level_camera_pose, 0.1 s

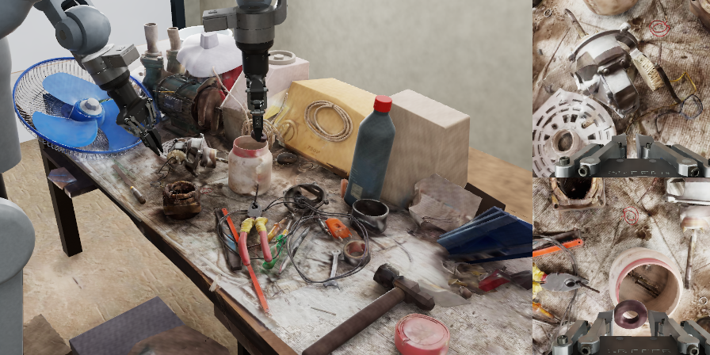R -16 492 1014, 3 100 0, -5 0 100, 33. L -237 583 1112, 41 91 0, -50 23 -84, 11. Camera 627, 0 51 86, 100 0 0
R496623503503600500495500600033 L441646528541591500450523416011

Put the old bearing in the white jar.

R494623506502600500495500600000 L441646529541591501451523416010
